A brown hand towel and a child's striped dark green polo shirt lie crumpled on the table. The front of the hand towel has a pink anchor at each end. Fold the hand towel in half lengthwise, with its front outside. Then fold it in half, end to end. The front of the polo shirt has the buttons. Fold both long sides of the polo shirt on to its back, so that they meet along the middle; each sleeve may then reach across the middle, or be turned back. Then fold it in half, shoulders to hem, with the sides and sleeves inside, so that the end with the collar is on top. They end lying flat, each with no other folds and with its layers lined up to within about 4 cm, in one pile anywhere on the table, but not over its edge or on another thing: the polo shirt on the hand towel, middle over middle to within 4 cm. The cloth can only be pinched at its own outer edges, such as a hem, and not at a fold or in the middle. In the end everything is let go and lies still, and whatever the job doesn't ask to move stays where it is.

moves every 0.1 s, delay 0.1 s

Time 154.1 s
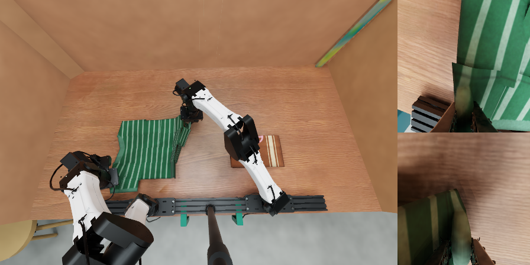C570 R489687332482598491598518507011 L407677259481598494594519528011

R578516533507505478490 L530543505504495483490
R564516527506505480490 L518528502503496486490
R548516521505504483490 L506515500502497489490
R535515516505504485490 L494507501502498493490
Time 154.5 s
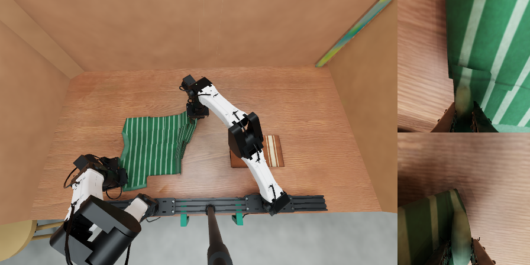C570 R496687337486599494599514508011 L413689260496600497594505533011

R527515515506505486490 L484503501502498496490
R524514513504505488490 L485499503
R514508506502503493490 L489498504
R511507505501502495490 L494498503
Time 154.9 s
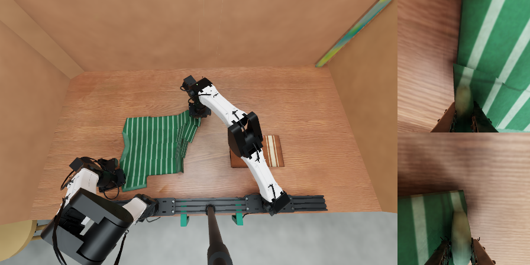C570 R502690340496600499600504506011 L410690260499600497593502536011

R508505503500502497490 L495499502
R506504502 L495499503
R506503502 L495499503
R505502502 L496499503
